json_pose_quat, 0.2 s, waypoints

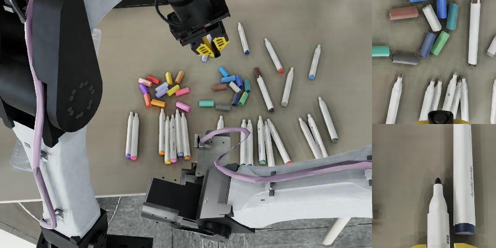R 180 110 23, 75 2 -66, 2 -100 -2, 14. L 362 113 171, 9 -36 -93, 24 -90 37, 10. Camera -79 110 606, 52 8 -85, 8 -100 -4
{"right": {"position": [0.180, 0.110, 0.023], "rotation": [0.011, -0.910, -0.005, -0.415], "gripper": 0.014}, "left": {"position": [0.362, 0.113, 0.171], "rotation": [0.190, 0.973, 0.128, 0.021], "gripper": 0.010}}

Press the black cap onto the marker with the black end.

{"right": {"position": [0.180, 0.114, 0.013], "rotation": [0.004, -0.915, -0.009, -0.404], "gripper": 0.031}, "left": {"position": [0.362, 0.113, 0.170], "rotation": [0.196, 0.972, 0.129, 0.022], "gripper": 0.000}}
